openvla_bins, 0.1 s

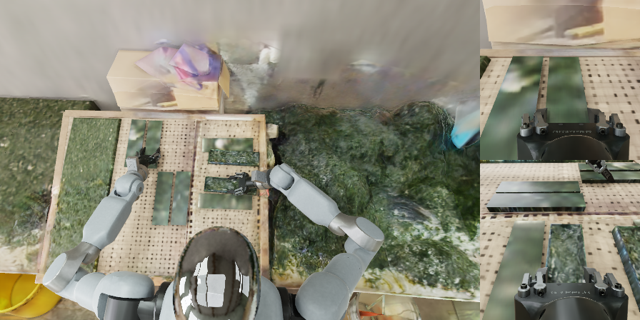R -58 114 1318, -76 15 64, 5 -96 29, 54. L -407 -56 1374, 5 -55 84, 100 4 -4, 62. Camera 1269, 2 -57 -82

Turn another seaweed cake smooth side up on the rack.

128 127 125 128 128 128 90 128 128 126 128 128 128 159
